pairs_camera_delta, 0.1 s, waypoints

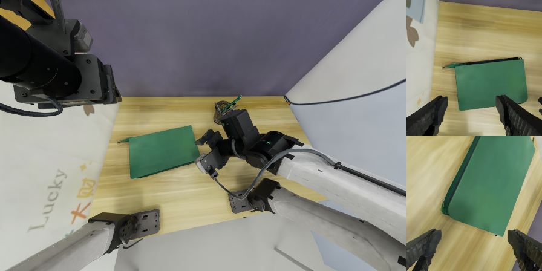R 1 58 439, -66 16 73, -52 -80 -30, 72. L -223 -82 248, -18 1 98, 98 -12 18, 50. Camera 518, 9 -47 -88

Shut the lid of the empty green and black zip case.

R: position x=+24 y=-13 z=-45 rotation rx=-2.0 ry=+1.7 rz=-1.1 grip=+9 | L: position x=+0 y=+0 z=-1 rotation rx=-0.2 ry=+0.4 rz=-0.1 grip=-1
